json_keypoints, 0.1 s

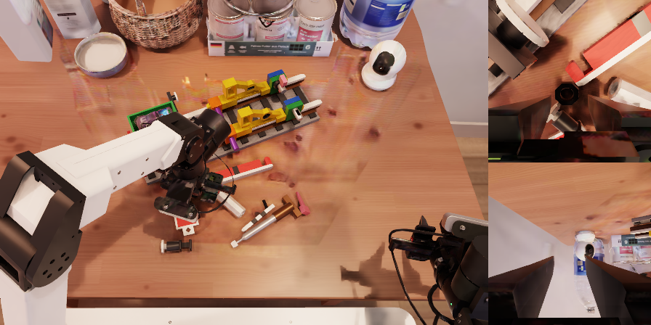R 213 -335 149, 80 -13 -58, 17 99 1, 32. L 312 81 18, 3 0 -100, -28 -96 -1, 39. Camera 3 -4 784, 45 -2 -90, 2 -100 3
{"right": {"points": [116.8, -318.8, 218.2, 208.9, -360.2, 148.4, 217.7, -309.3, 149.0]}, "left": {"points": [307.7, 81.6, 138.2, 303.5, 52.6, 18.1, 320.1, 109.7, 18.5]}}

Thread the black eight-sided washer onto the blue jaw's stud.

{"right": {"points": [116.8, -318.8, 218.2, 208.9, -359.8, 148.3, 217.7, -309.7, 149.0]}, "left": {"points": [309.9, 81.5, 130.9, 310.4, 65.6, 10.9, 319.5, 97.0, 11.2]}}
